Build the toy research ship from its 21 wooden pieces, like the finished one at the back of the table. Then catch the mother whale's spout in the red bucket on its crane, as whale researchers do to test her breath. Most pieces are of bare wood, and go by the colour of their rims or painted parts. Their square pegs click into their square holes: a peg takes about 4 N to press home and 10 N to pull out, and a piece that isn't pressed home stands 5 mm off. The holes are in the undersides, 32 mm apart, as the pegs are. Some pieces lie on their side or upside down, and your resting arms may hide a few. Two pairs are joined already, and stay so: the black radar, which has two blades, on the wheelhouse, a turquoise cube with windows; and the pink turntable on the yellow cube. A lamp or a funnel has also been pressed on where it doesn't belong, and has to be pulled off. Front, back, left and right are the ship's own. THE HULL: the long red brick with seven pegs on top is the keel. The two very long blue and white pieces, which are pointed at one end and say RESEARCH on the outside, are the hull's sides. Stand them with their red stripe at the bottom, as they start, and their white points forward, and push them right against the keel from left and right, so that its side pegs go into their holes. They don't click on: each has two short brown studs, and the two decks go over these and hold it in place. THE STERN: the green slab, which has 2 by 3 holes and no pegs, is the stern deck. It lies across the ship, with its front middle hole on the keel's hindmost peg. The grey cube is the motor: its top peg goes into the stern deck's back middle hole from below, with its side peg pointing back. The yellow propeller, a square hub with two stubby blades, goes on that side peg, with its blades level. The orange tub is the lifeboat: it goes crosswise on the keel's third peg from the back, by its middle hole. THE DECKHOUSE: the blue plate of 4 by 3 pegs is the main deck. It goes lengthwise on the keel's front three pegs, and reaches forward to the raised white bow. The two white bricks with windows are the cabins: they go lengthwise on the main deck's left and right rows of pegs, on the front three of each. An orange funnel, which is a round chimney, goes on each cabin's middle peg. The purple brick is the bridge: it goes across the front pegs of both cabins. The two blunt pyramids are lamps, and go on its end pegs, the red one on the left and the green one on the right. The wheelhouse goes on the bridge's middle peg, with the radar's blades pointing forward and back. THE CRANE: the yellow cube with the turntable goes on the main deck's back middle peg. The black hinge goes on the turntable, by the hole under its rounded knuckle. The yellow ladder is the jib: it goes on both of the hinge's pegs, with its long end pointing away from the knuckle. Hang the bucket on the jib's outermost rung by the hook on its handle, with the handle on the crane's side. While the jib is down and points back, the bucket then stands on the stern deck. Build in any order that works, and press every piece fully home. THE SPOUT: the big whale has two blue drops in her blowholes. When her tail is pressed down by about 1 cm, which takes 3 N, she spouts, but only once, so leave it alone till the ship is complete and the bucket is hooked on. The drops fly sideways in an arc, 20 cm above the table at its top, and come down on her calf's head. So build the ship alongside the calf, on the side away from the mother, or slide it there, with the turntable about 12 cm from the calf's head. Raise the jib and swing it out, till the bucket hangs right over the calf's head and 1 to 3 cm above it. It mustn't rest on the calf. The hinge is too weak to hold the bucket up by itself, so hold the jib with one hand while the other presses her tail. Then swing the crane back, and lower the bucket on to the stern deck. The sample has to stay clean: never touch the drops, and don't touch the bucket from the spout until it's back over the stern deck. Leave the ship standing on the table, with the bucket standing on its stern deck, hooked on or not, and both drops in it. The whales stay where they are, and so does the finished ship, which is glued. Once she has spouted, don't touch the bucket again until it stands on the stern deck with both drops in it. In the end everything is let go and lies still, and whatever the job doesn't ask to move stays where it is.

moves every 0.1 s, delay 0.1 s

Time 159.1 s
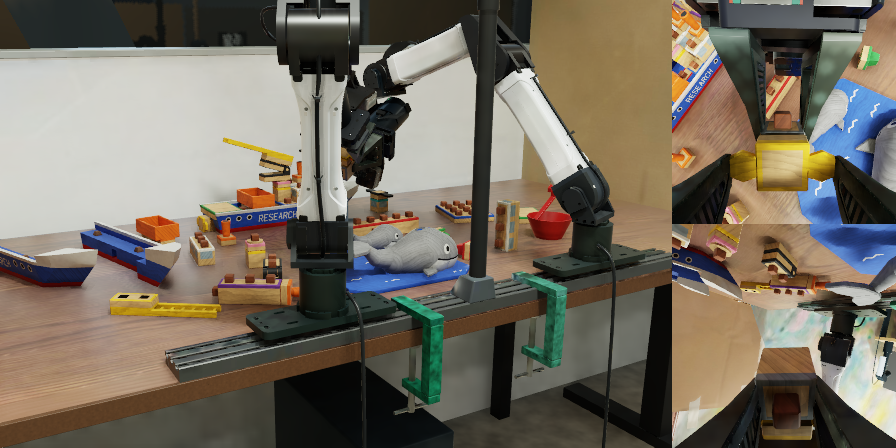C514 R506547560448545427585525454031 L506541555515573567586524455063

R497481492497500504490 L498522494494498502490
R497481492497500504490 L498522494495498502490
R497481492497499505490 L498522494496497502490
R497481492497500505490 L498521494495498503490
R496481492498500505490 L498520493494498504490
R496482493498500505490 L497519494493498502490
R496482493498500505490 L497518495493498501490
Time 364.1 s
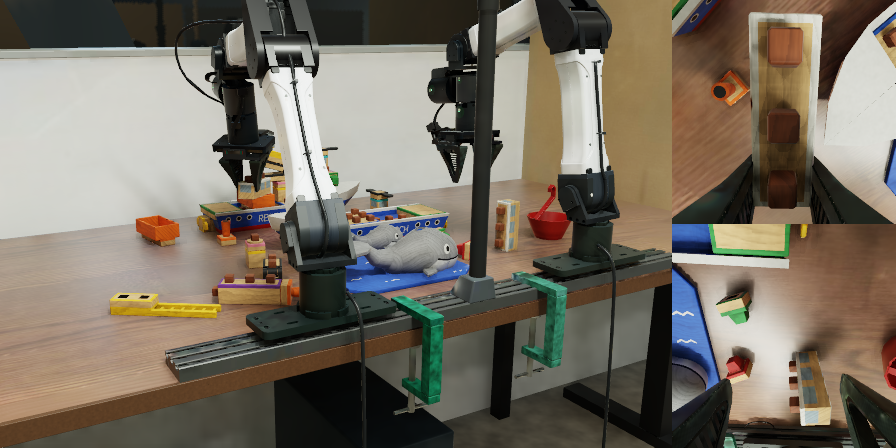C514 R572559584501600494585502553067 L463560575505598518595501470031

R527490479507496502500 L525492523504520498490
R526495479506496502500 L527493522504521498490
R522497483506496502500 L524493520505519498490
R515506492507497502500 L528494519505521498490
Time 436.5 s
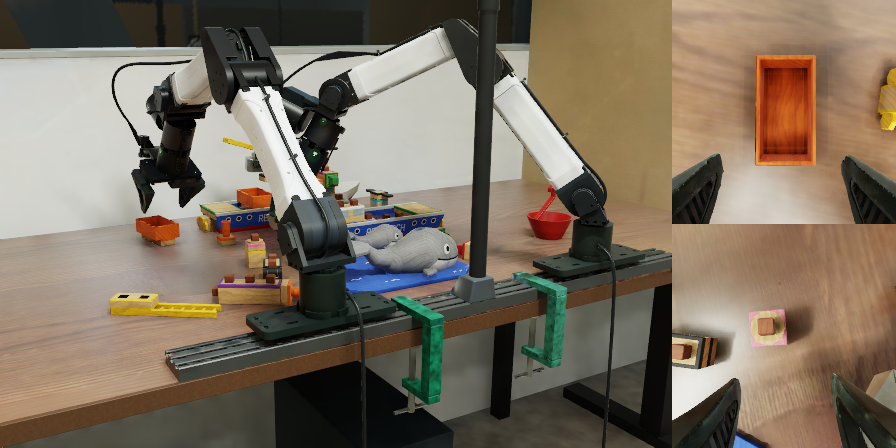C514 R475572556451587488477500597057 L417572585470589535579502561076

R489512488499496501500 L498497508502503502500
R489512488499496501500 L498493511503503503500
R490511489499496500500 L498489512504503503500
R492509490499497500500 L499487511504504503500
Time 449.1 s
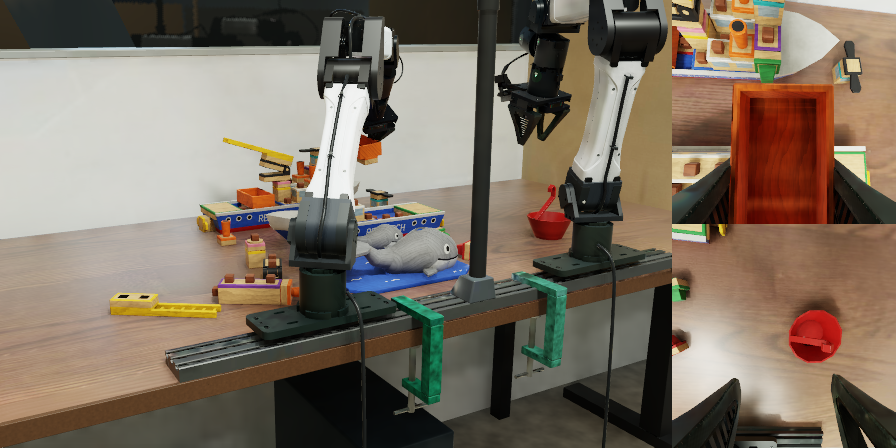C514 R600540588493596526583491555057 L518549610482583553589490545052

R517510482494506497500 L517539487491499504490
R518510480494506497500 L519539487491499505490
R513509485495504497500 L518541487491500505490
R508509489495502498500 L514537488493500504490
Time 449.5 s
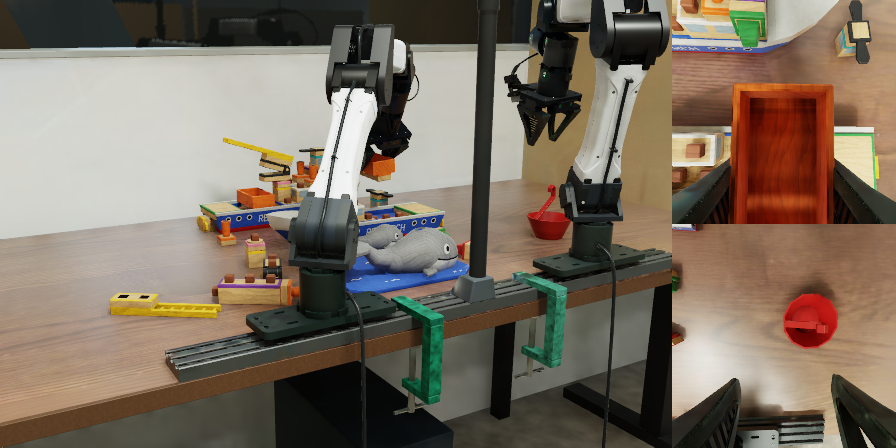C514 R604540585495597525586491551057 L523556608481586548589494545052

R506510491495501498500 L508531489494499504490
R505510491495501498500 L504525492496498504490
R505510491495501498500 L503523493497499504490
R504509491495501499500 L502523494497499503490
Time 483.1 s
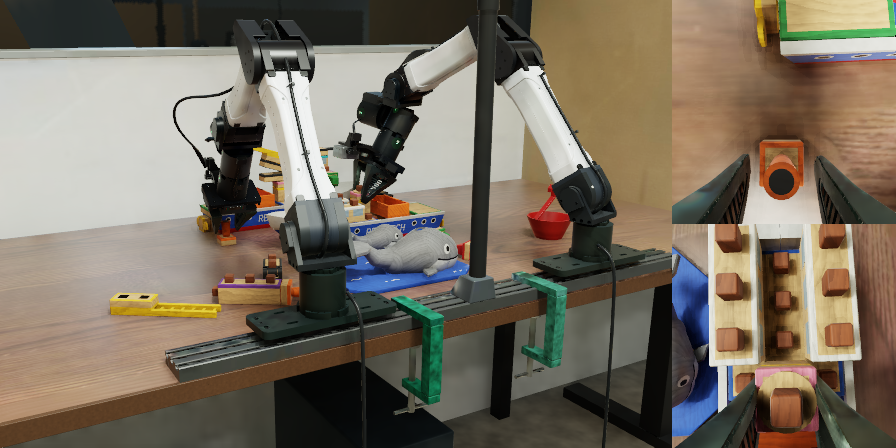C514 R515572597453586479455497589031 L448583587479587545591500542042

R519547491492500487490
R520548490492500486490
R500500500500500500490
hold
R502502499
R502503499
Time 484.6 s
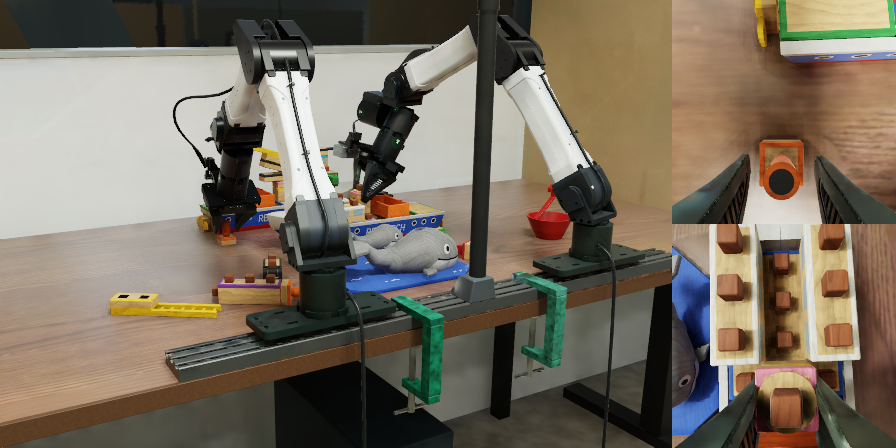C514 R515571596453586479455498589031 L448583587479587545591500542042

R505521499495500496490
R506524498494500495490
R508527497494500494490
R509530496493500493490
R511533495493501492490
R512536495492501491490
R514538493492501490490
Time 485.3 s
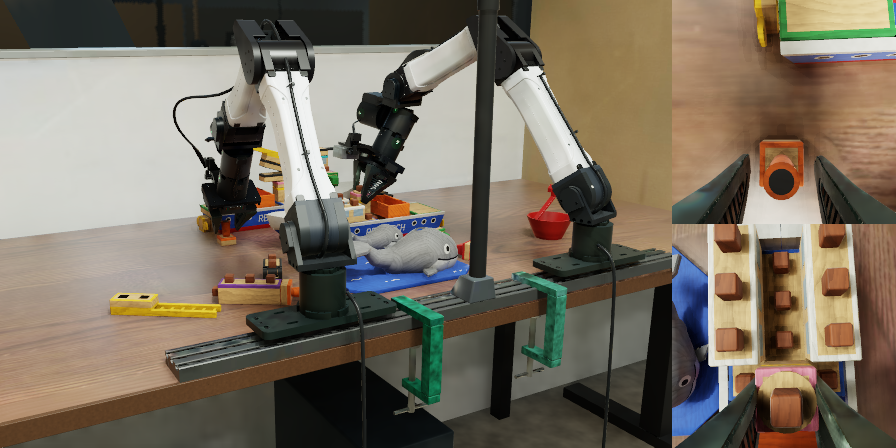C514 R515572596454586478455498589031 L448583587479587545591500542042

R515540493492501489490
R517543492491501488490
R519546491491501487490
R520549490490501486490
R522552488490501485490
R524555487489501484490
R526558486489501483490
R527561485488501482490
R529563483487501481490
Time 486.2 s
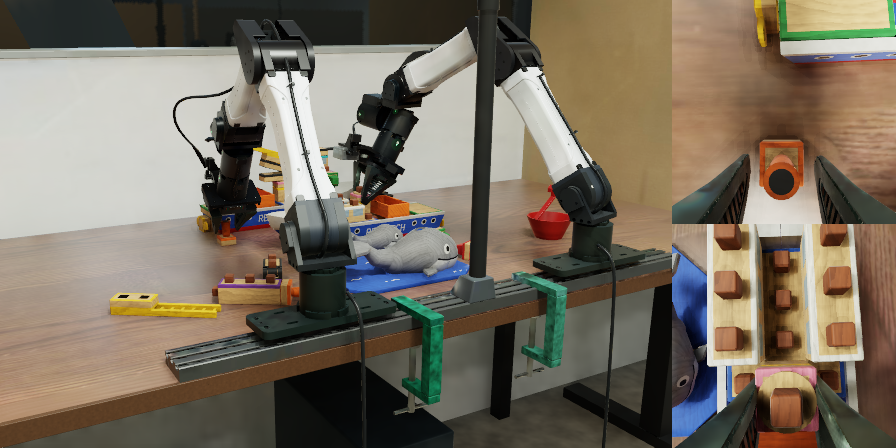C514 R515573596454586477455499589031 L448583587479587545591500542042

R530564482487501480490
R530564482488501480490
R530564482488501481490
R530564482488501481490
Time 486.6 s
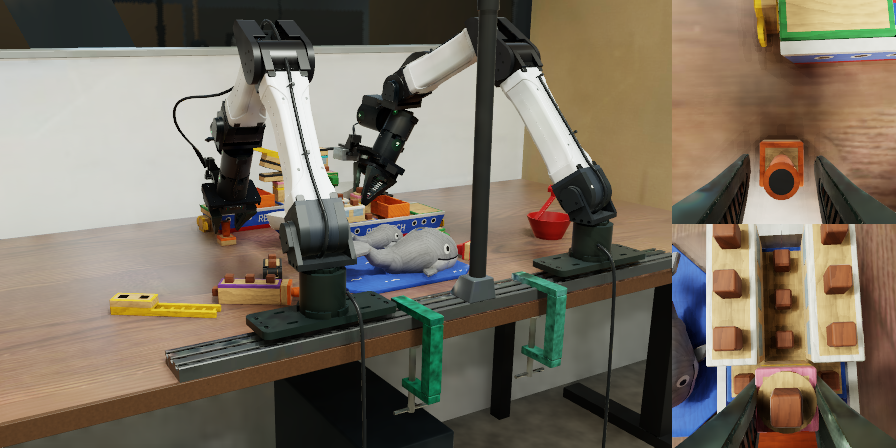C514 R515573596454586477454499589031 L448583587479587545591500542042

R531566482488501480490
R531565482488501480490
R531565482488501480490
R531565482488501480490
R531565482488501480490
R531565482488501480490
R531565482488501480490
R531565482488501480490
R531565482488501480490
R531565482488501480490
R531565482488501480490
R531565482488501480490
R531565482488501480490
R531565482488501480490
R500500500500500500490
hold
R503505498
R504505498
R504504498499500498524 L500500500500500500466
R504502498499500498524 L500500500500500500466
R503502499499500498515 L500500500500500500485
L500500500500500500491
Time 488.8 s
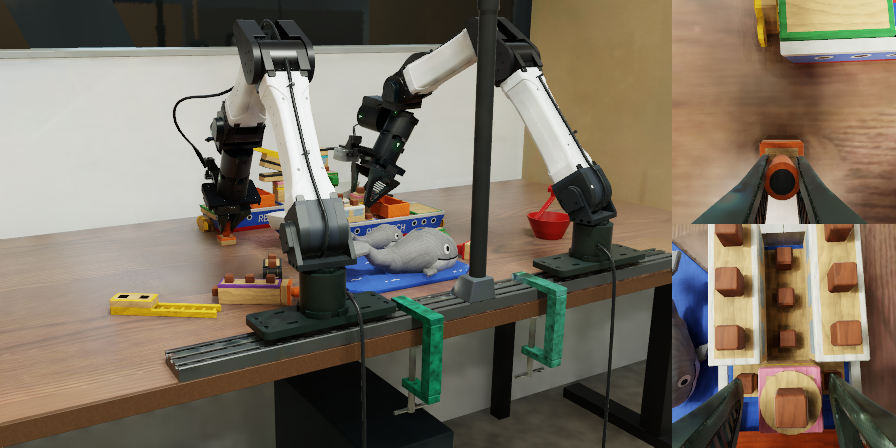C514 R515573596454586477454500589054 L448583587479587545591500542017

R503497502 L500494500500500500491
R504494503 L500487500500500500491
R504490506 L501476501
R504487509 L502464503
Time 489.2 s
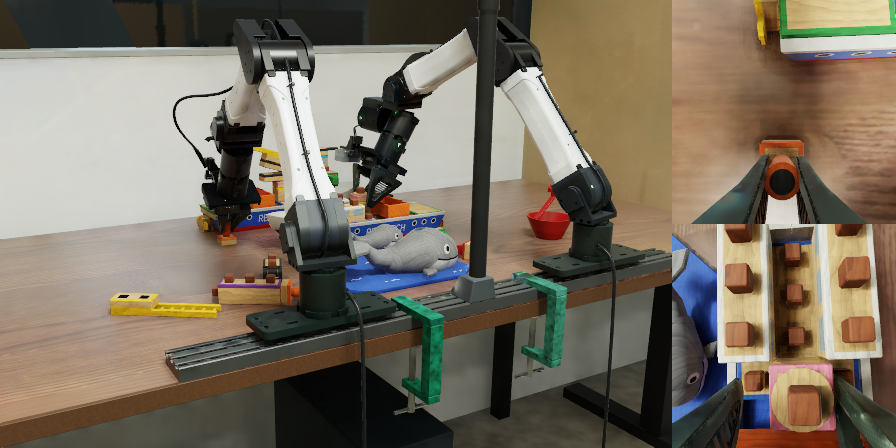C514 R517573595456586474455503589054 L448583587480588543591500542017

R503483512503500502500 L509453509503500501490
R503480512503500502500 L516445514504499502490
R503479512504500502500 L518445515506499502490
R506476514504500503500 L523450515506498501490
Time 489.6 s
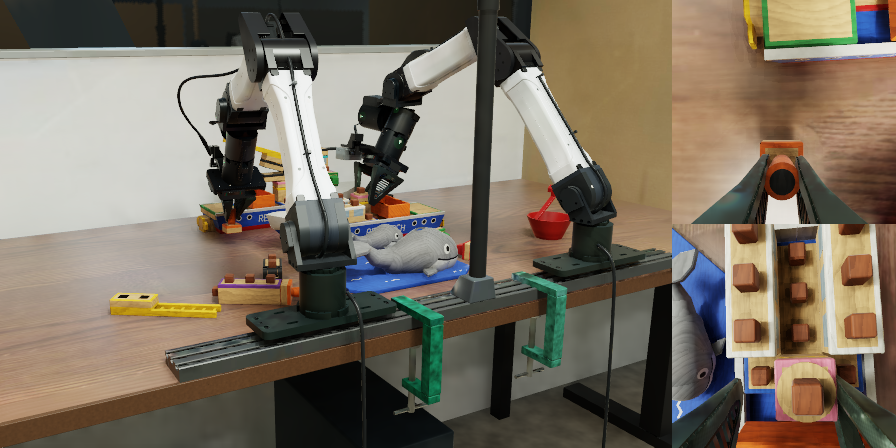C514 R518572594457586474455505589054 L452575588481590540591501541017

R507474515504500503500 L527456511504497501490
R509471515504500503500 L529460511503496501490
R513467517505501503500 L533462511504496501490
R518465518506501502500 L534463511505495501490
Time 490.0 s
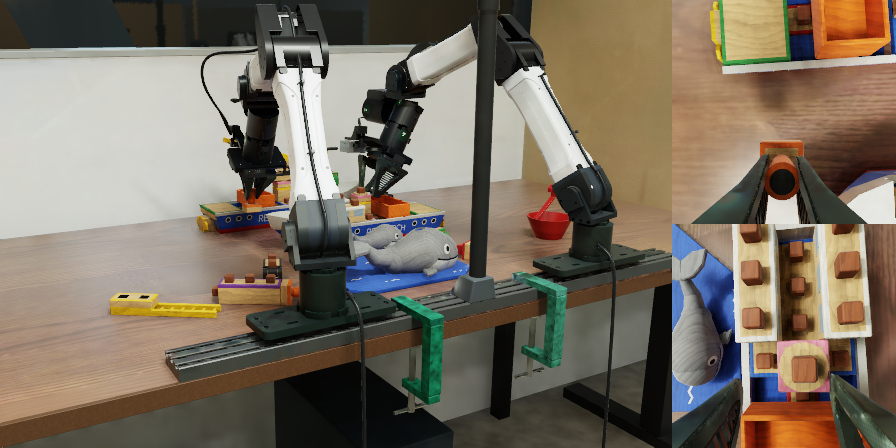C514 R520568596458587473455506589054 L462566592481590540591501540017

R520465519506502502500 L533466508505495501490
R526466522508504501500 L534468506505495501490
R532468521508506500500 L534469505505494501490
R537469520509507498500 L535469504505494500490
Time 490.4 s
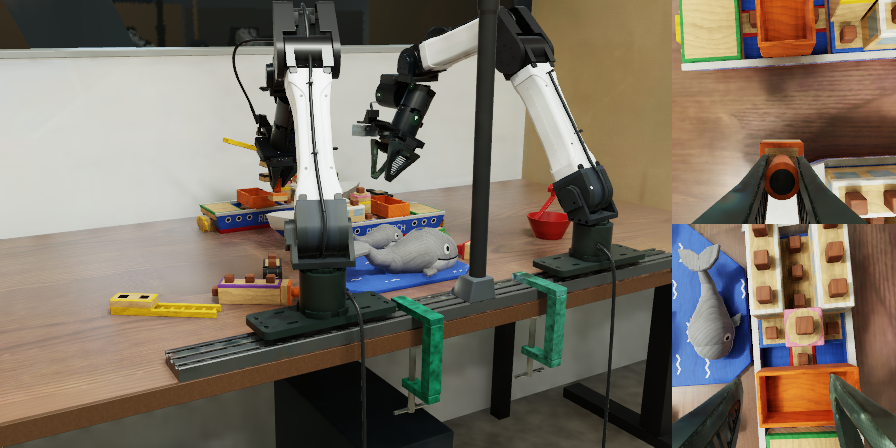C514 R528558599457588477460504591054 L477561595480590540591502541017

R542474517508509496500 L533469504506494500490
R546481512507509494500 L530471502506495501490
R548486510505510493500 L528473500505495501490
R549489508505511492500 L521478499505495501490
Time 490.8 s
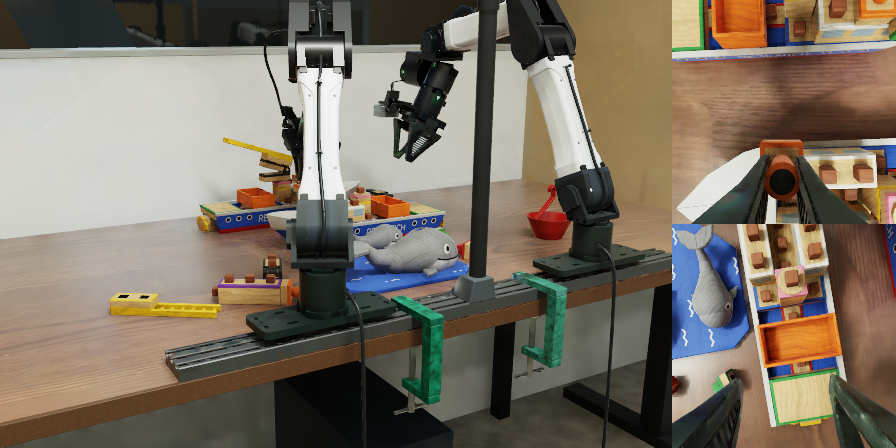C514 R541550602459590488469499595054 L489558596479589540591502542017

R550489507505511492500 L516483500505495500490
R550489505505512492500 L511488499504495500490
R550490502505513492500 L507494499504496501490
R551491500505513492500 L505500499504497501490
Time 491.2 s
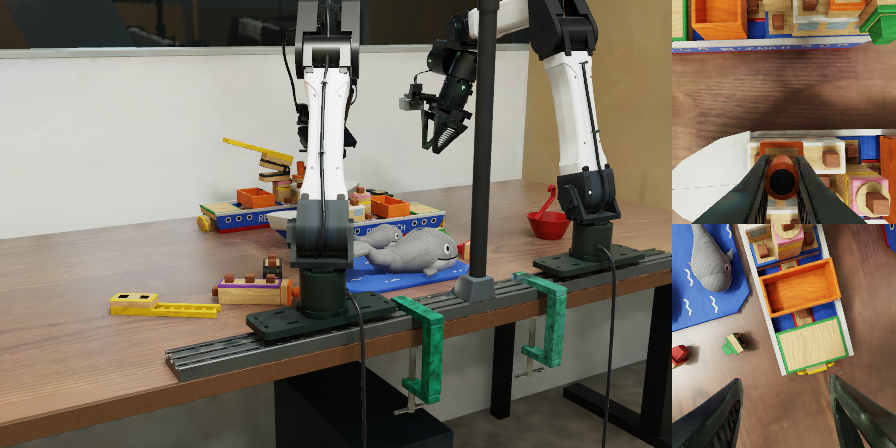C514 R553546603463593496478496598054 L494557596478588542590501544017

R551492498504514491500 L504507497502497501490
R551493496504514491500 L501507492
R550494494503514491500 L499502493
R550495492503514490500 L498500494
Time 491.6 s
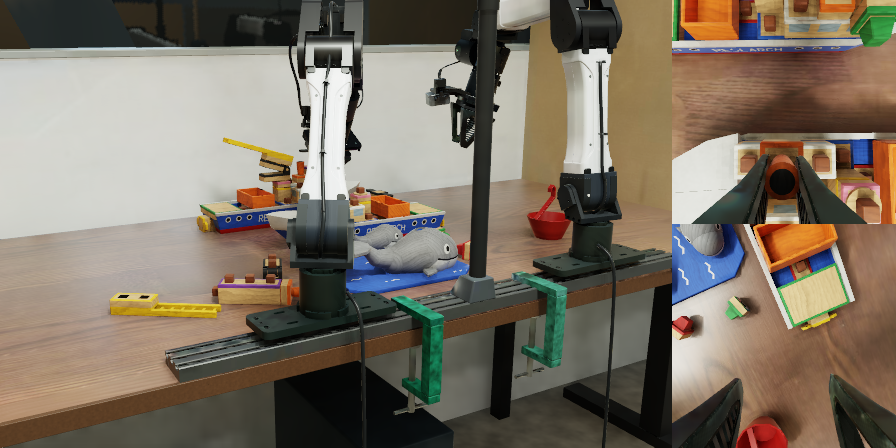C514 R570543600470595506493492599054 L496559597478587544589500545017

R535497496502510493500 L498500493
R535499494502511492500 L499498495
R539500490501512492500 L499494497
R547499487502515491500 L500494498
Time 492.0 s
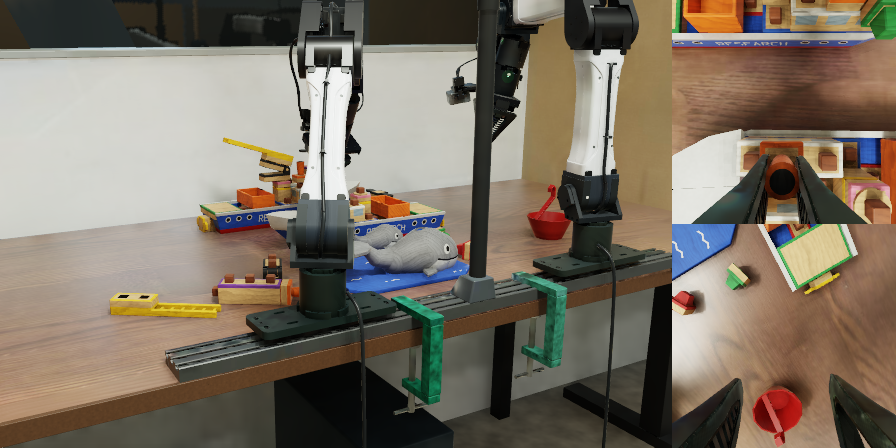C514 R579541597476597510501490600054 L496560596477587542589501547017

R535497492502511493500 L500495499
R534499489502511492500 L500497500
R536502487501511492500
R538502485501512492500
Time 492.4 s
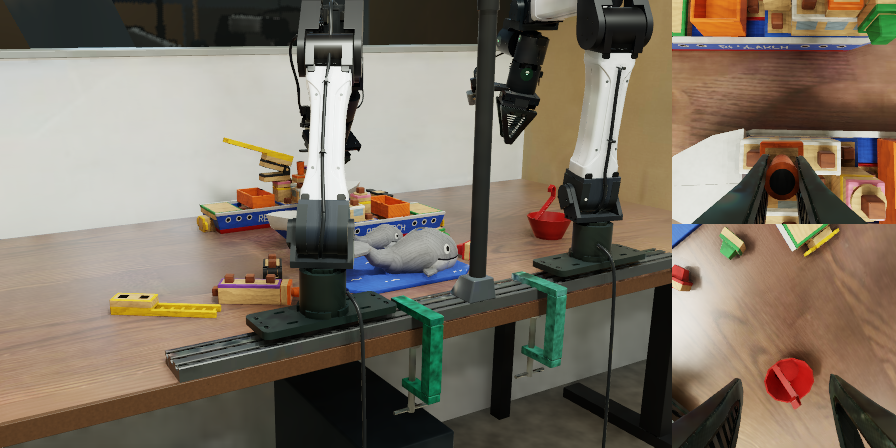C514 R589540592484598515512487598054 L496558596476587543588501547017

R534500486501511492500
R529502488500510493500
R525503490500509494500
R521503492499508494500
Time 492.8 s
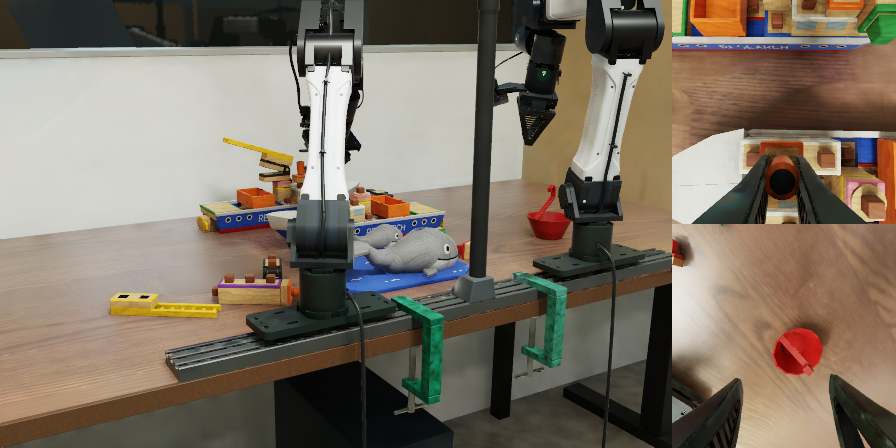C514 R599540587491598519522484596054 L496558596476587543588501547017

R518502493499507495500
R517502494499506496500
R516503494499506496500
R515502494499505496500
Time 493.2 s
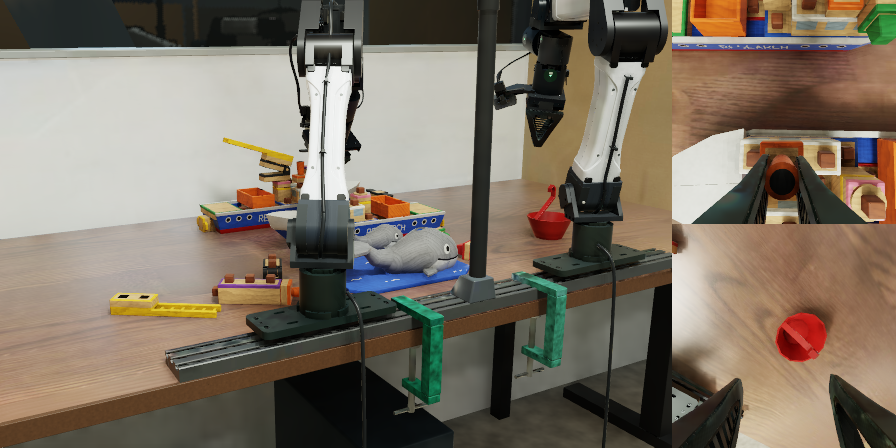C514 R602540585495598520525482595054 L496558596476587543588501547017

R515502494499505496500
R515502494499505496500
R512502496498504497500
R510502498498503497500
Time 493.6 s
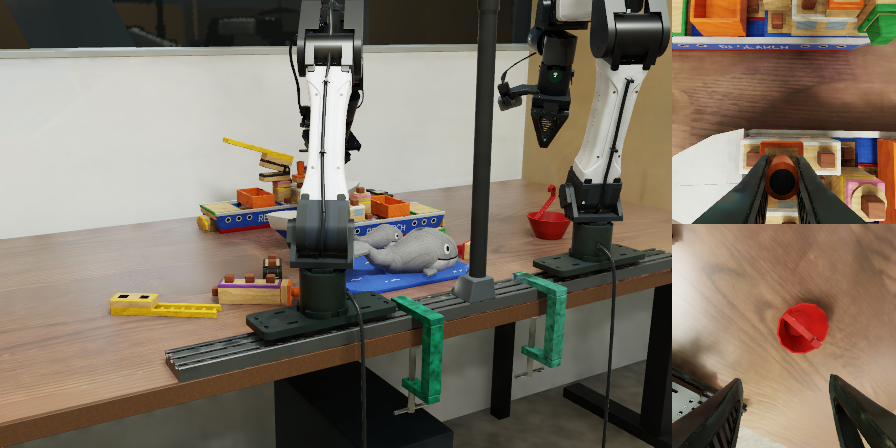C514 R604540583497598520527481594054 L496558596476587543588501547017

R508502499498503498500
R508502500498503498500
R507502500498503498500
R507502499498502498500
R505502500
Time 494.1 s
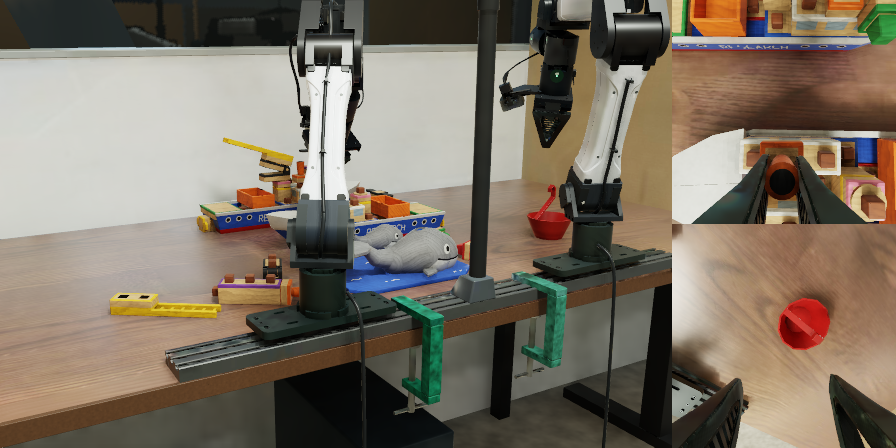C514 R605540583498598520529482594054 L496558596476587543588501547017

R504502501
R502502501
hold
hold
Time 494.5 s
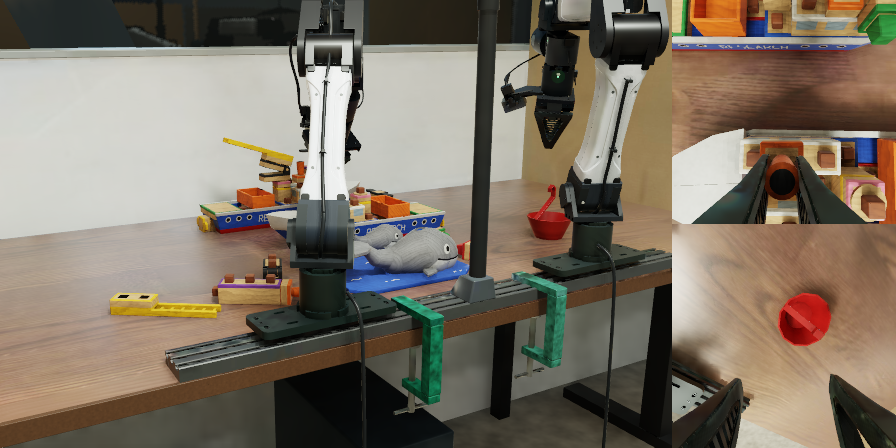C514 R606541583499598519530482594054 L496558596476587543588501547017

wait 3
L502501500
L504502500
L505503500
L506504501501500500490
L504505501
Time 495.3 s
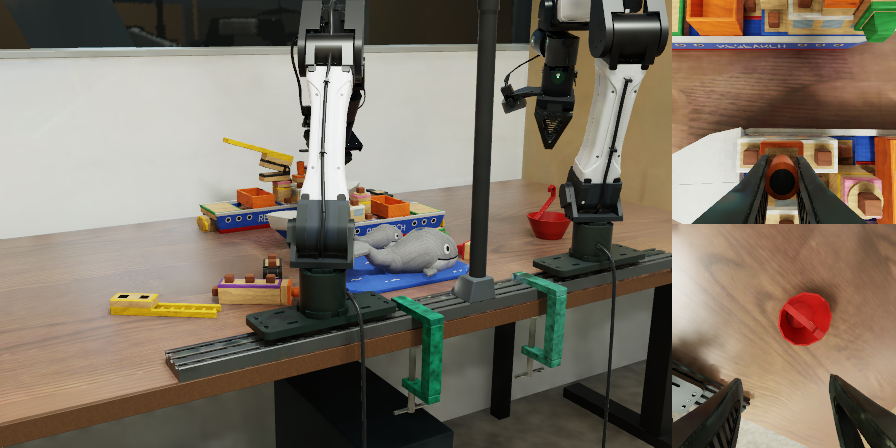C514 R606541583499598518530483594054 L497558596477587544589501546017

L503506500
L501507498
L500507498
L499507498
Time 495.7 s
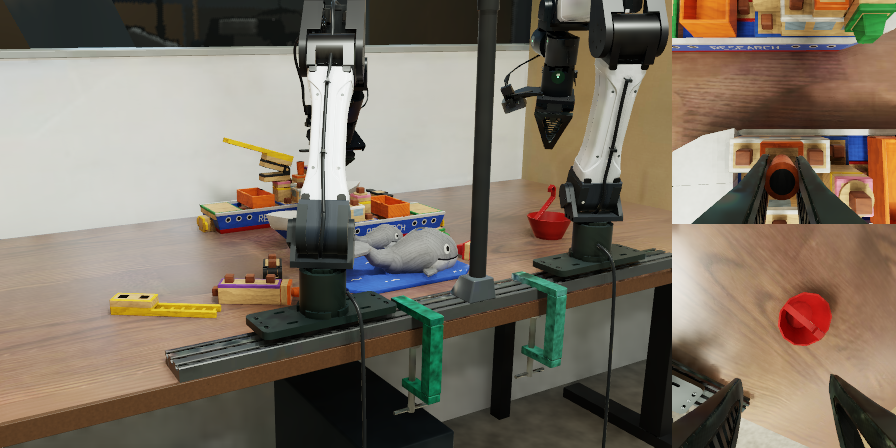C514 R606541583499598518530483594054 L498558596477586545589500546017

L499506498
L499506498
L499506498
L499504499
L499502499
hold
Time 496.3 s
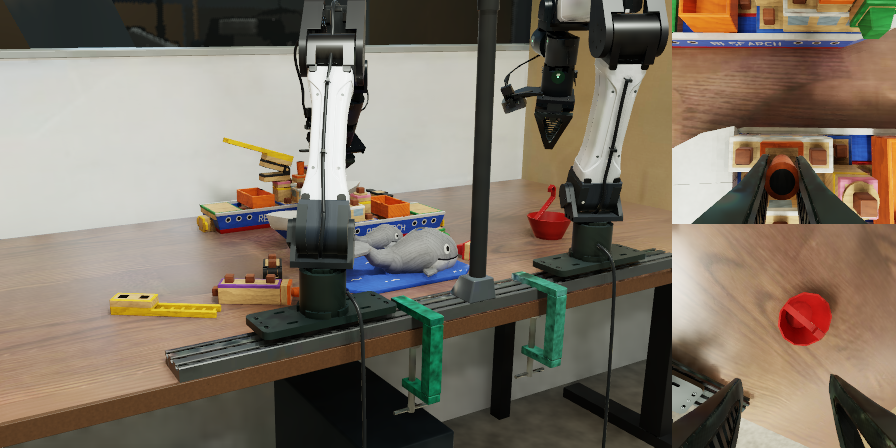C514 R606541583499598518529483594054 L498559596477587544589500547017

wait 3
L500501500
L500502500
L501503500
L500503501
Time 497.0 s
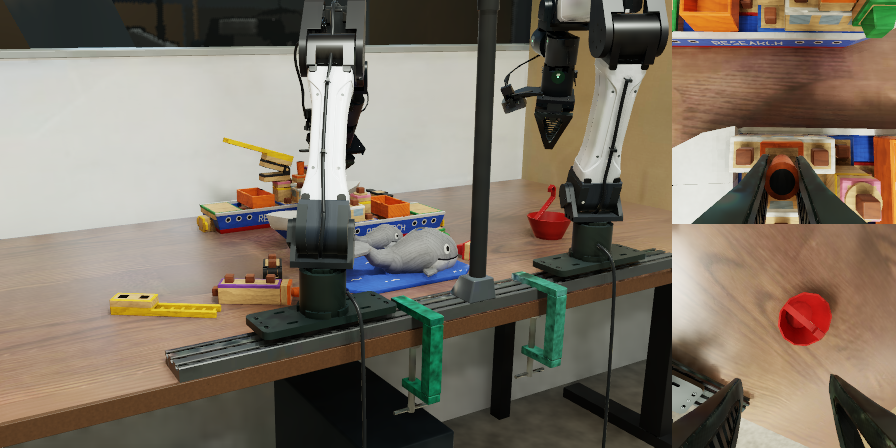C514 R606541583499598518529483594054 L498560596476586544588500547017

L500503500
L500503500
L500504500
L500504500
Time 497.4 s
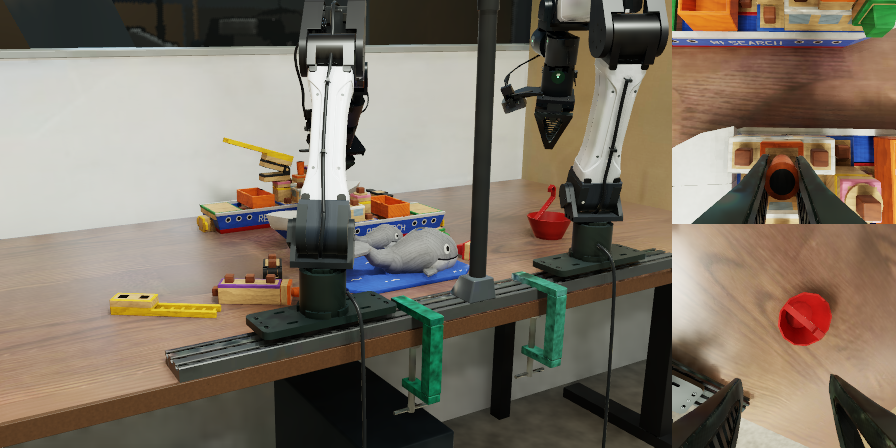C514 R606541583499598518529483594054 L498560596476586545588500547017

L500505500499501499490
L500506500
L500506500
L500507500
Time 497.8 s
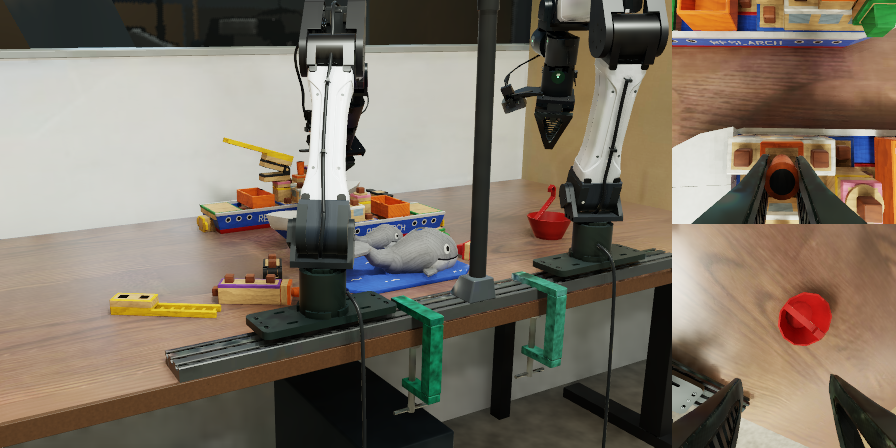C514 R606541583499598518529483594054 L498561596476586545588500547017

L500508500
L500508500
L500509500
L500509500
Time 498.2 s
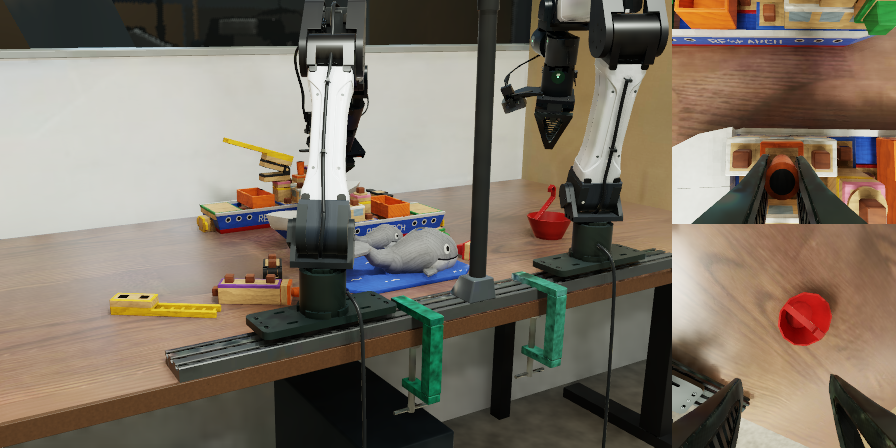C514 R606541583499598518529483594054 L498562596476586545588500547017

L501511499497501499490
L501514497496501499490
L501515496495501499490
L501518495494501499490
L501520494493501499490
L501521493493501499490
L501524492492501499490
L501526491491501499490
L501527491491501499490
L501530490490501499490
L501532488489501499490
L501533488489501499490
L501534488489501499490
